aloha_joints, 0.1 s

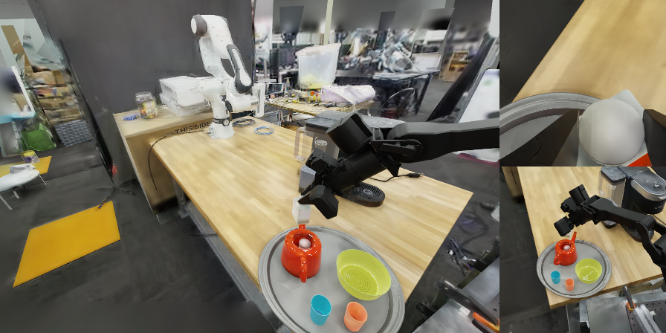R joints 37 124 107 -29 -4 -1, 462 361 200, 51 47 -72, 64 -76 -5, 26. Camera 154 648 528, 79 -36 -50, -43 -90 -4
[0.641, 2.171, 1.863, -0.498, -0.075, -0.012, 0.30]

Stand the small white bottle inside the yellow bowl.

[0.686, 1.934, 1.488, -0.367, -0.059, -0.003, 0.19]
